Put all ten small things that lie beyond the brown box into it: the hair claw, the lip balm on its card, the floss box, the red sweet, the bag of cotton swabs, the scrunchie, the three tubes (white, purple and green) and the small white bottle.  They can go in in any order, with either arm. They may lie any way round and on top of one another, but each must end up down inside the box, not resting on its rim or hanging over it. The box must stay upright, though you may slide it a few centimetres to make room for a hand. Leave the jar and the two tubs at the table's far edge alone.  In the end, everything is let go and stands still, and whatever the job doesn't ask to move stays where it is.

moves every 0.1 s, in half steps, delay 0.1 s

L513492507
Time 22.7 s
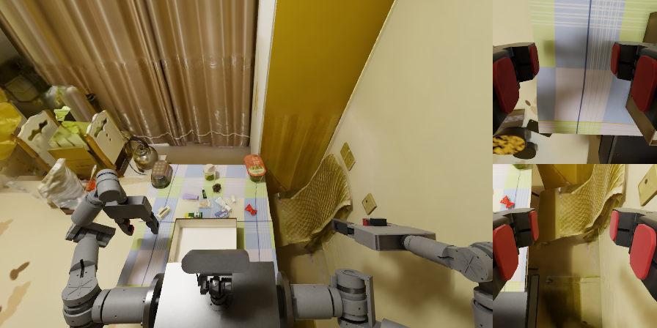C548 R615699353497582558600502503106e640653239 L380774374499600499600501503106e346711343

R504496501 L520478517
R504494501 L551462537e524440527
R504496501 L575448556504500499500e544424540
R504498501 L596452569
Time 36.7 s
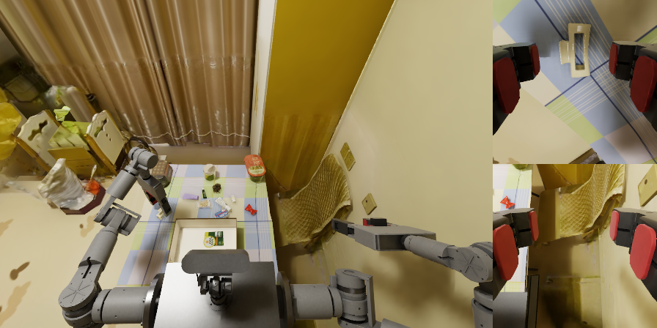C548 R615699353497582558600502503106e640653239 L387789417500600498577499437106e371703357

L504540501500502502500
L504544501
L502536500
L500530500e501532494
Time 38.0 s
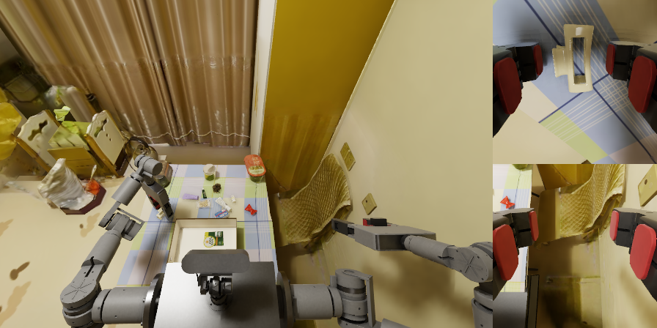C548 R615699353497582558600502503106e640653239 L388801417499600498577499436096e372711356

L499500498502500500491
L498500500500500500491
L500500500500500500491
L500500500500500500491e504510499
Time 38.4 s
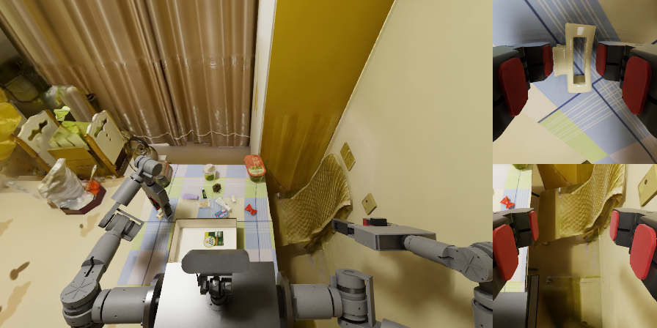C548 R615699353497582558600502503106e640653239 L387802416499600498577500436080e372712355

L499502498500500500491
L500502500500500500491
L500502500500500500491
L500500500500500500491
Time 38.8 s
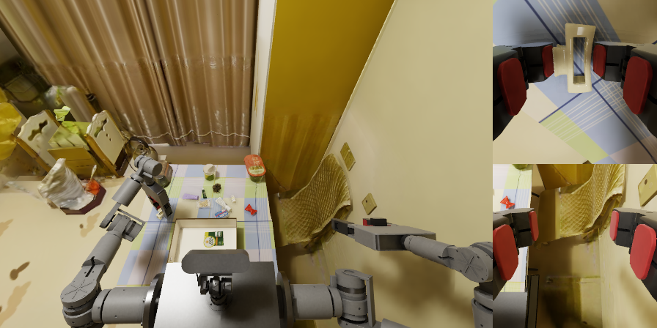C548 R615699353497582558600502503106e640653239 L387801417499600498577500436058e373713355

L498500500500500500491
L500500500500500500491
L500500500500500500491
L500500500500500500491
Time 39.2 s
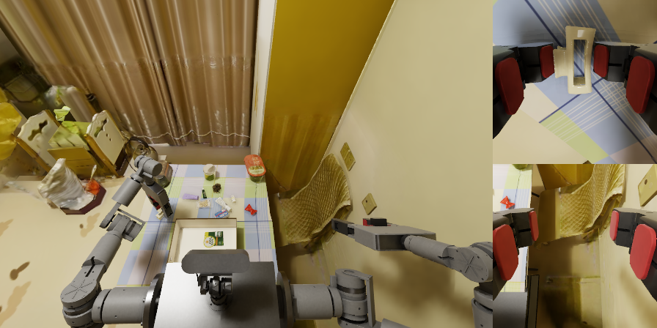C548 R615699353497582558600502503106e640653239 L387801417499600499577500436043e373713355

L500500500500500500491
L500500500500500500491
L500500500500500500491
L500500500500500500495
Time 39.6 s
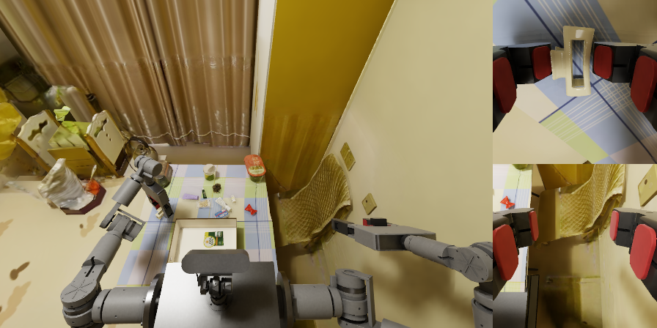C548 R615699353497582558600502503106e640653239 L387801417499600498577500436033e372713355

L502484499502500500495
L505468495502502499495
L510432486502504499505
L515400481504504501500
L520378478506506501500
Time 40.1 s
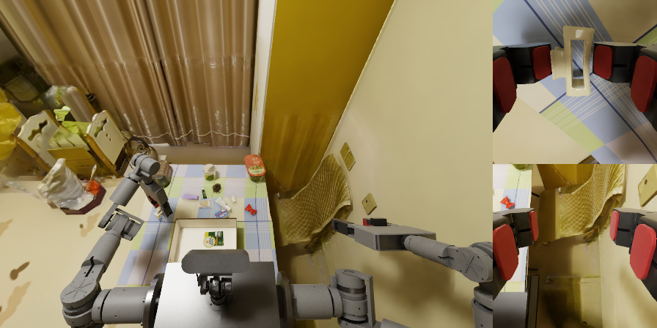C548 R615699353497582558600502503106e640653239 L389789414499600500575501434033e372709356

L522368477506508499500
L545392451504518501500
L568418426502526500500
L586458410500532500500
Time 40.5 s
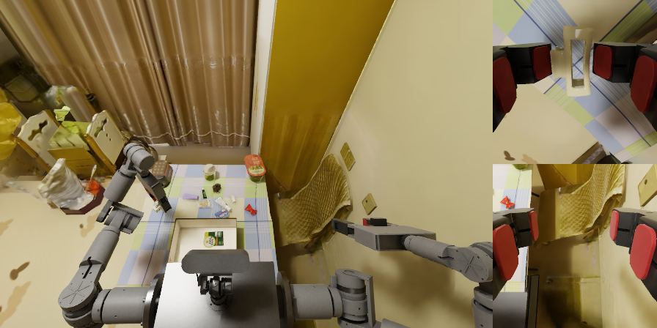C548 R615699353497582558600502503106e640653239 L400765405500600504566504425032e376703357

L595490400496534501500
L598500396495536503500e536514505
L597500398496536501500e532500506
L598504394494536499500
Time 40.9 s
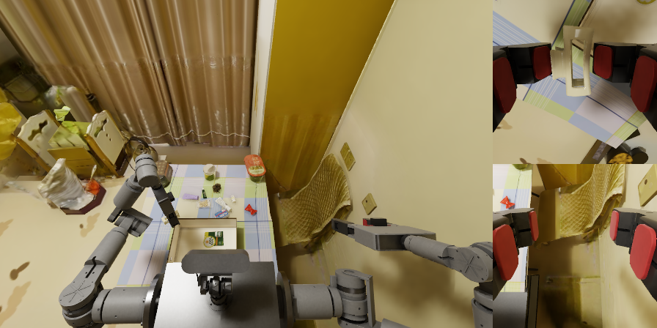C548 R615699353497582558600502503106e640653239 L418763386500600502548502412032e384706359

L596506396496536501500
L575552420496528501500e523524499
L556596442498520500500e491548494
L528614470498510500500
